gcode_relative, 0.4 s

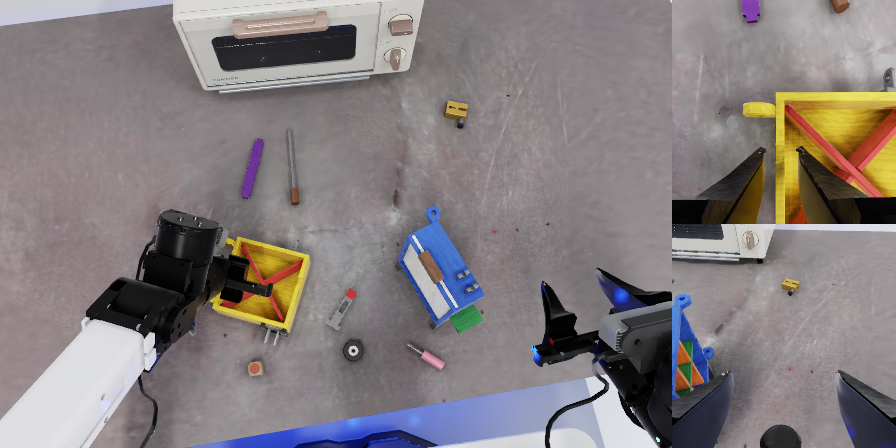R 250 -280 190, 87 8 -48, 9 -100 0, 64. L 369 141 63, 45 -19 -88, -39 -92 0, 21. Camera 153 10 764, 34 -4 -94, -14 -99 0

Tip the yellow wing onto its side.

T1 G91 G1 X0.0 Y0.0 Z0.0 A0.0 B0.0 C0.0 S63.6
T2 G91 G1 X4.9 Y-1.7 Z-9.0 A0.1 B0.0 C0.0 S20.1
